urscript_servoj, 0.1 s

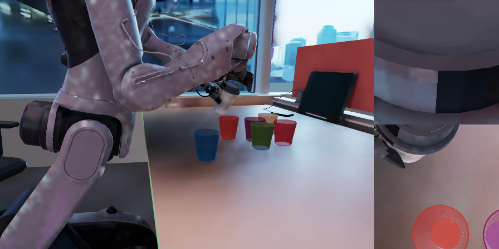R joints -68 -83 69 -105 -52 -32 67, 421 46 204, 30 80 -51, 90 -42 -12, 121. L joints 41 -27 -15 -102 28 -11 -10, 432 157 126, 48 -66 -58, -77 -63 8, 82. Camera 73 -841 269, 18 96 -23, 98 -19 0
servoj([-1.1925, -1.4503, 1.2042, -1.8308, -0.9094, -0.5658, 1.1716]) # right
rq_move(0) # right
servoj([0.7082, -0.4759, -0.2535, -1.7744, 0.4915, -0.1847, -0.1691]) # left
rq_move(81) # left

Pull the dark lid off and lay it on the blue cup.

servoj([-1.0073, -1.5510, 1.1611, -1.6057, -0.8917, -0.6052, 1.1616]) # right
servoj([0.7215, -0.5794, -0.2604, -1.5735, 0.6247, -0.3161, 0.1018]) # left
rq_move(87) # left
